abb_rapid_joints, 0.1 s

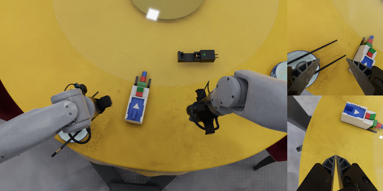R joints 19 -43 -62 -99 43 2 37, 340 -190 92, -8 33 -94, 97 23 0, 0. L joints 60 -42 -30 -117 -124 6 78, 355 131 80, 30 -3 -95, 38 -91 15, 73. Camera 130 -48 940, 31 3 -95, 8 -100 0
T_ROB_R: MoveAbsJ [19.3,-43.2,-62.1,-99.3,43.2,2.3,36.5], vmax, fine, tool0;
T_ROB_R: g_MoveTo 0.0;
T_ROB_L: MoveAbsJ [60.0,-41.6,-30.3,-117.1,-123.7,6.4,78.5], vmax, fine, tool0;
T_ROB_L: g_MoveTo 73.0;

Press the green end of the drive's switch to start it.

T_ROB_L: MoveAbsJ [60.3,-31.7,-31.8,-121.4,-134.3,-2.4,79.2], vmax, fine, tool0;
T_ROB_L: g_MoveTo 73.8;
